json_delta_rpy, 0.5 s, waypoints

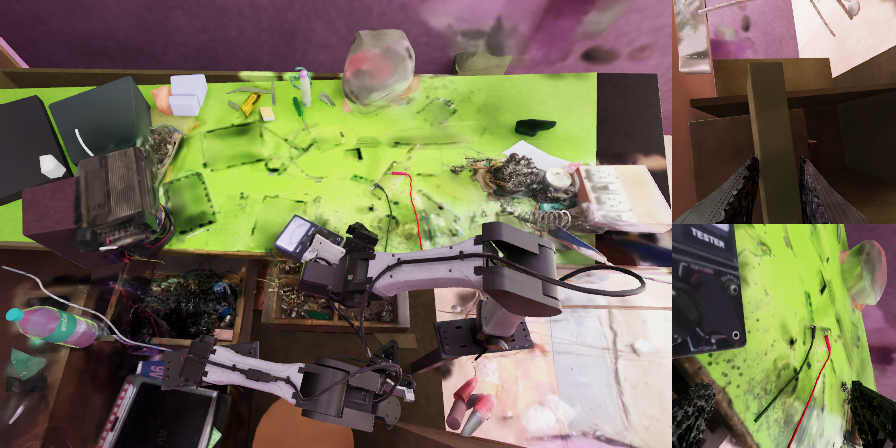R 223 -33 101, 82 -12 -56, 46 -44 77, 88. L 15 -121 -158, 74 -60 -31, -24 20 -95, 28. Camera -111 24 839, 46 -3 -89, -10 -99 -2

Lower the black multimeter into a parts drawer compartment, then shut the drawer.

{"right": {"position": {"x": -38.9, "y": 6.7, "z": -30.0}, "rotation": {"roll": -19.9, "pitch": -12.5, "yaw": 7.9}, "grip": 1.00}, "left": {"position": {"x": 1.0, "y": 2.0, "z": -1.1}, "rotation": {"roll": 0.0, "pitch": -0.4, "yaw": 0.1}, "grip": 0.00}}
